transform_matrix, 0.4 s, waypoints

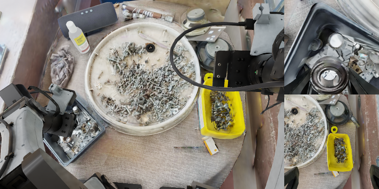R 271 -170 317, 47 0 -88, 1 -100 1, 98. L 200 276 49, 23 -6 -97, -18 -98 2, 51. Camera 58 1 718, 35 6 -93, 8 -100 -4
right matrix: 0.882 0.010 0.471 0.271 0.012 -1.000 -0.001 -0.170 0.471 0.006 -0.882 0.317; gripper: 0.098
left matrix: 0.956 -0.177 0.232 0.200 -0.167 -0.984 -0.063 0.276 0.240 0.021 -0.971 0.049; gripper: 0.051

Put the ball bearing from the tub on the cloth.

right matrix: 0.882 0.010 0.472 0.271 0.012 -1.000 -0.001 -0.170 0.472 0.006 -0.882 0.317
left matrix: 0.954 -0.171 0.248 0.199 -0.164 -0.985 -0.048 0.269 0.253 0.005 -0.968 0.099; gripper: 0.039
